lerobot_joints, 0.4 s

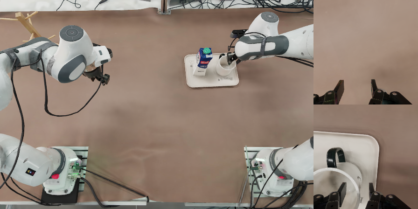R joints 14 20 -2 -126 5 147 2, 544 -398 78, 0 6 -100, 11 -99 -6, 42. L joints -26 -16 -6 -147 2 130 -12, 363 317 220, 2 7 -100, -34 -94 -7, 50. Camera -38 29 1052, 32 1 -95, 0 -100 -1
{"right_j1.pos": 13.9, "right_j2.pos": 20.0, "right_j3.pos": -1.7, "right_j4.pos": -125.7, "right_j5.pos": 5.4, "right_j6.pos": 147.2, "right_j7.pos": 1.8, "right_grip.pos": 49, "left_j1.pos": -25.6, "left_j2.pos": -16.3, "left_j3.pos": -5.5, "left_j4.pos": -146.5, "left_j5.pos": 1.6, "left_j6.pos": 129.6, "left_j7.pos": -12.2, "left_grip.pos": 58}

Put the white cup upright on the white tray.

{"right_j1.pos": 13.8, "right_j2.pos": 18.4, "right_j3.pos": -1.8, "right_j4.pos": -125.6, "right_j5.pos": 5.3, "right_j6.pos": 145.1, "right_j7.pos": 1.9, "right_grip.pos": 58, "left_j1.pos": -25.6, "left_j2.pos": -16.3, "left_j3.pos": -5.5, "left_j4.pos": -146.5, "left_j5.pos": 1.6, "left_j6.pos": 129.6, "left_j7.pos": -12.2, "left_grip.pos": 58}
